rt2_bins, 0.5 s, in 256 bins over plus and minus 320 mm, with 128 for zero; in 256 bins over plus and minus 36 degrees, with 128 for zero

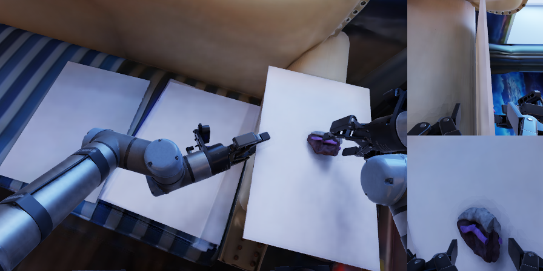R 368 -347 274, 21 37 -91, -44 -79 -42, 69. L 397 -177 231, 35 -94 -1, 2 -1 100, 64. Camera 122 -2 875, 42 -2 -91, -2 -100 1

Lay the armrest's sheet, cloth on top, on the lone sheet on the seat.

0 126 125 139 128 128 128 0 128 128 128 128 128 128 70
